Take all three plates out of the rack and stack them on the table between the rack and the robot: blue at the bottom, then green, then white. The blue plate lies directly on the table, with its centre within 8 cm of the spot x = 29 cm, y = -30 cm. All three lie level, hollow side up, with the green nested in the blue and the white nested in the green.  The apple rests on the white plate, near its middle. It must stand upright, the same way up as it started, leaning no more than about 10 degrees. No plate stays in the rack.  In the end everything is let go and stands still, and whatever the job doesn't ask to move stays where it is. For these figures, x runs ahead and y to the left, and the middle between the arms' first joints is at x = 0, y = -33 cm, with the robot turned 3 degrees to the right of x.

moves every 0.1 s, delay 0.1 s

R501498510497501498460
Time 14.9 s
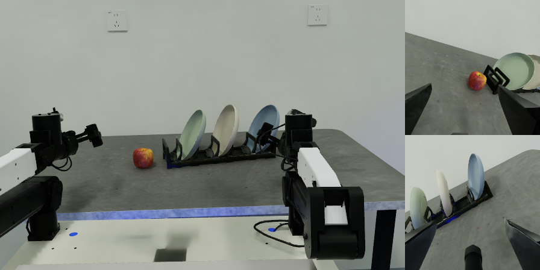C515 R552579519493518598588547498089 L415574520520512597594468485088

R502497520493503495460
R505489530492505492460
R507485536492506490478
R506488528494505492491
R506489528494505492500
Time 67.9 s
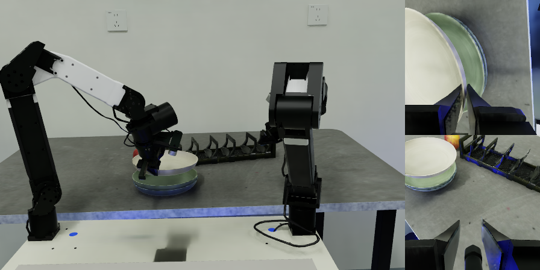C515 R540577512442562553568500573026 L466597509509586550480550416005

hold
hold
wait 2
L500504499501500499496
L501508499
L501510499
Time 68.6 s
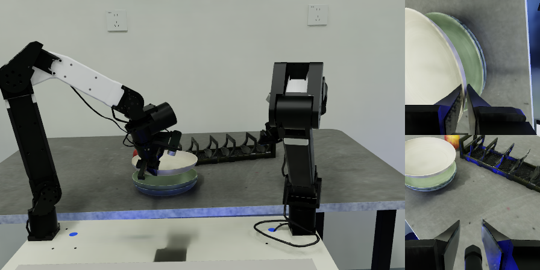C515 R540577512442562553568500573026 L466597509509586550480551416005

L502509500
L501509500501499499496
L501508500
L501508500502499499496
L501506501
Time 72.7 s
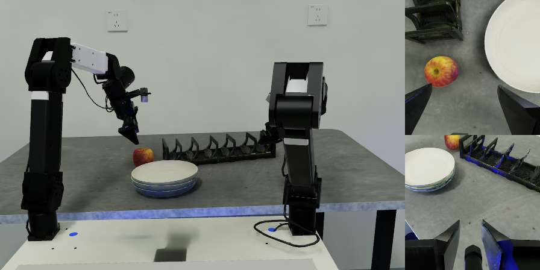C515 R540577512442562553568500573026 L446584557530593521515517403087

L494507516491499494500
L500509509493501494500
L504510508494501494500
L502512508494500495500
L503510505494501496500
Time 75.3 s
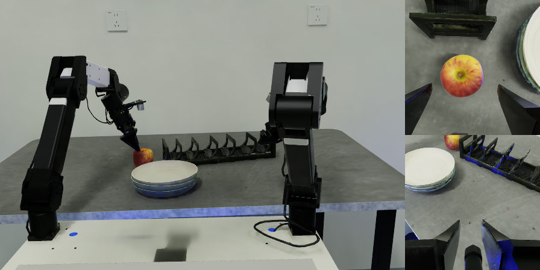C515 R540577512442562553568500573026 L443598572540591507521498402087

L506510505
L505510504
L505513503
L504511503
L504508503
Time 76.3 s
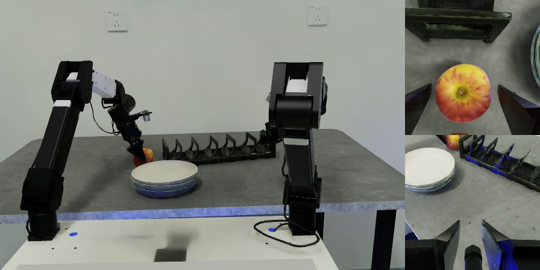C515 R540577512442562553568500573026 L447607574541591507521498402087

L500502501
hold
hold
L500501501501500501469
L500501501501500501469
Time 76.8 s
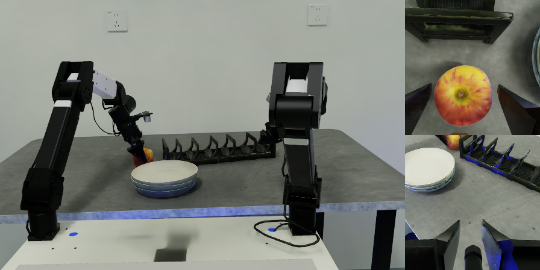C515 R540577512442562553568500573026 L448608574541591507521498402081

L500500500500500501481
L500500500500500501488
L500500500500500500488
L500500500500500500488
hold
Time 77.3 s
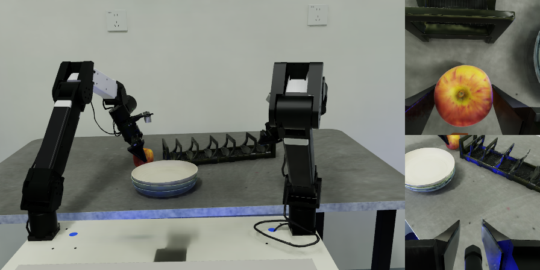C515 R540577512442562553568500573026 L448608574540591508521499402068

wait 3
L503488495
L505476490
L511462479
L515455472
L517466467
L516480466
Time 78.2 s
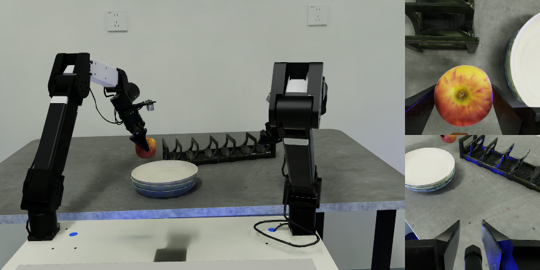C515 R540577512442562553568500573026 L452595566540591508520499402068

L514487469
L515491471
L517493470
L517496471
L517498472
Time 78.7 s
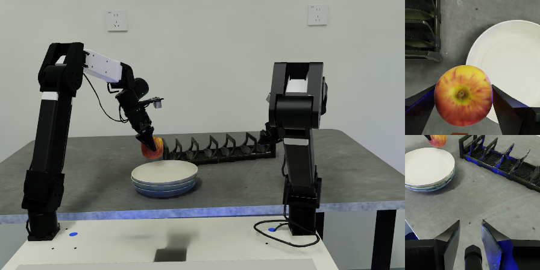C515 R540577512442562553568500573026 L460591550539592506520498402068

L516501472
L515501474
L510499485
L508501490503499499490
L507504491
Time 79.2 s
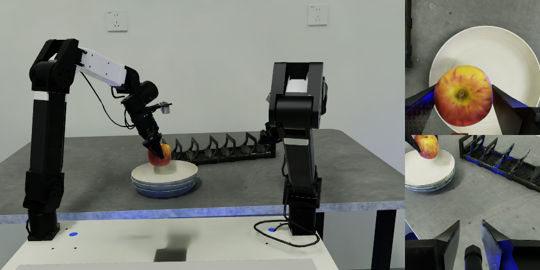C515 R540577512442562553568500573026 L467593537539592506520498402068

L508504490
L506502493
L505501495
L504500496
L504499497
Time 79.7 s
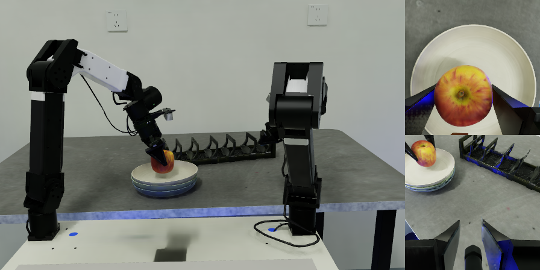C515 R540577512442562553568500573026 L470597532539592506520498402068

L504499497
L504499497
L503499497
L502497500
L502496502
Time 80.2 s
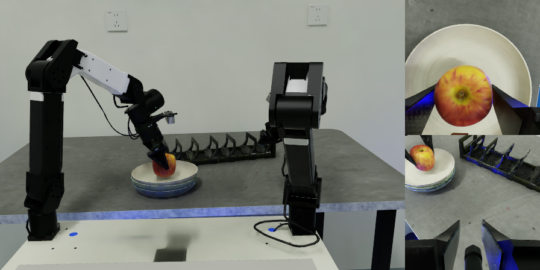C515 R540577512442562553568500573026 L471598529539592507521498402068

L501496503
L501496502
L501496502
L501496502
L501497502
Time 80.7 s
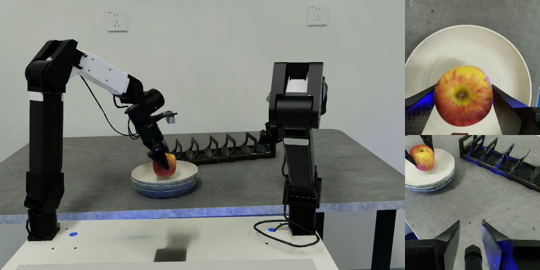C515 R540577512442562553568500573026 L471598529539592508521499402068

L500498501
hold
hold
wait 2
L500503500
L500506500
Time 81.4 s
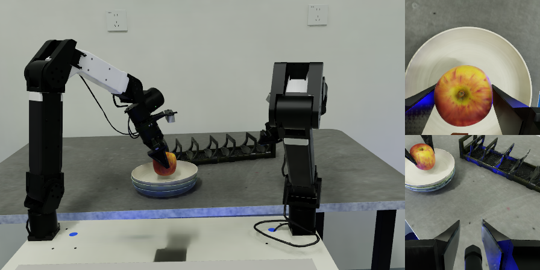C515 R540577512442562553568500573026 L471598530540591509521500402068

L500507500
L500508500
L500509500
L500509500
L500506500
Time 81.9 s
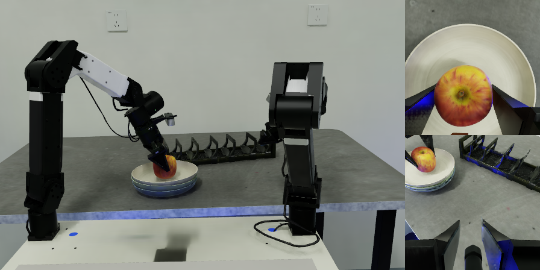C515 R540577512442562553568500573026 L471600530540591509521501402068

L500504500
L500504500
L500503500
L500503500
L500503500
L499503500
L500500500
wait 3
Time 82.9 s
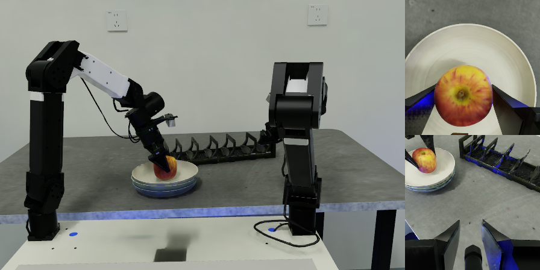C515 R540577512442562553568500573026 L471601530540591509521500402068

hold
L499500500500500500521
L499499500500500500521
L496491499500500500514
L492483498
L486465497
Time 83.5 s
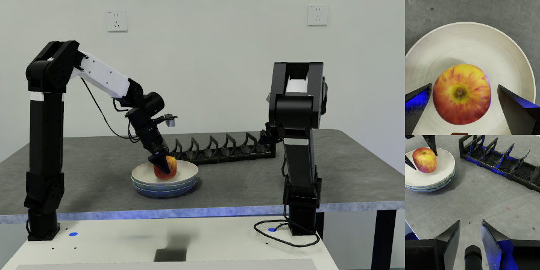C515 R540577512442562553568500573026 L471600529539592508521500402087

L482452496
L481444494
L482444491
L484450490
L485455490
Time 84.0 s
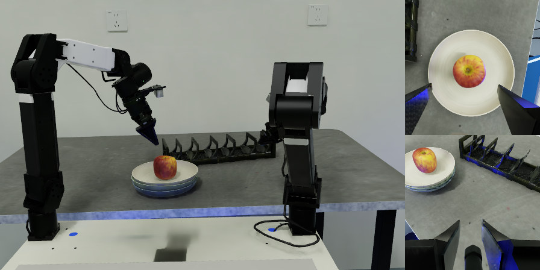C515 R540577512442562553568500573026 L463576529540591511522502403087

L490474492
L495489494
L499498496
L500497498
L500498498
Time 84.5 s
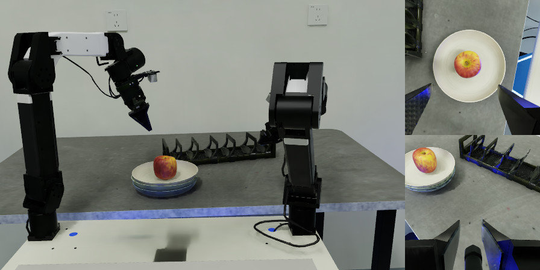C515 R540577512442562553568500573026 L460568528539592509522501402087

L501498498
L501498498
L500498498
hold
hold
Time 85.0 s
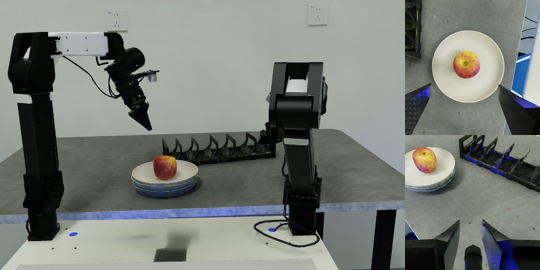C515 R540577512442562553568500573026 L460568527540591509521500402087

hold
hold
hold
hold
hold
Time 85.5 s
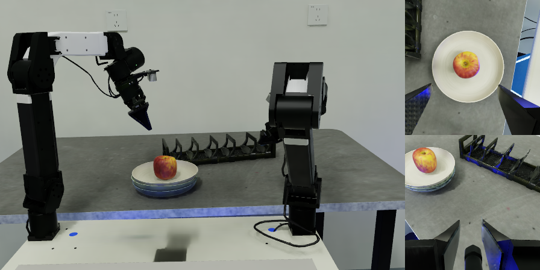C515 R540577512442562553568500573026 L460567527540591509521500402087

hold
hold
hold
hold
hold
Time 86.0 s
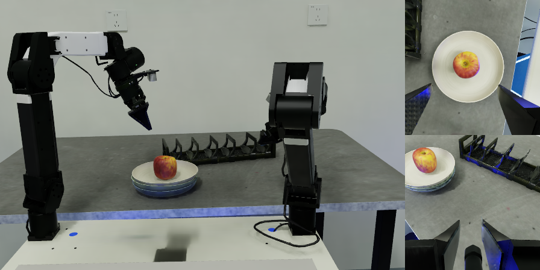C515 R540577512442562553568500573026 L460567527540591509521500402087

hold
hold
hold
hold
hold
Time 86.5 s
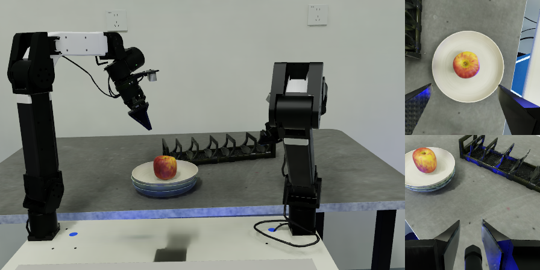C515 R540577512442562553568500573026 L460567527540591509521500402087

done
